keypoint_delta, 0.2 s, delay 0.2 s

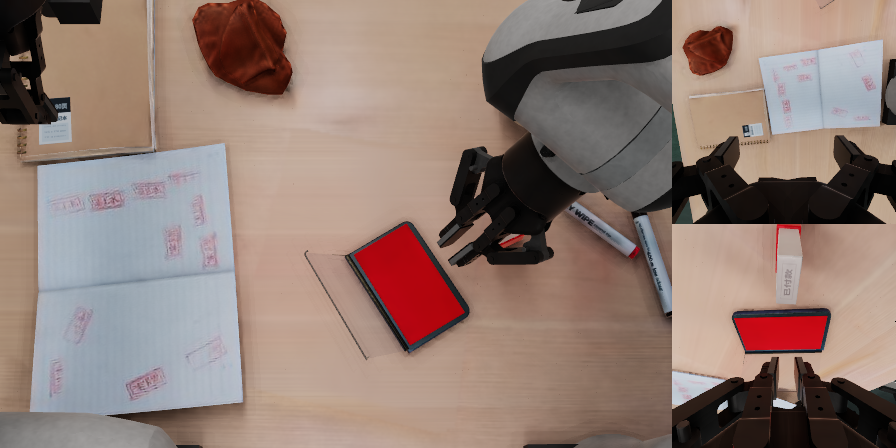R 125 845 264, -51 81 -28, 48 0 -88, 16. L -224 617 342, 0 100 1, -1 1 -100, 85. Camera 940, 0 95 32, 100 0 0

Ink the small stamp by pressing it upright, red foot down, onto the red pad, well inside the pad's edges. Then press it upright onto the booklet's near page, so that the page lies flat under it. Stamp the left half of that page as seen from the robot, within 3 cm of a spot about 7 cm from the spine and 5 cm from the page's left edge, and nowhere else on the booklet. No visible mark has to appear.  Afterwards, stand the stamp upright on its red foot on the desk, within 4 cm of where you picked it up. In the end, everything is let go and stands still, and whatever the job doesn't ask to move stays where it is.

R543503522484502537513502473
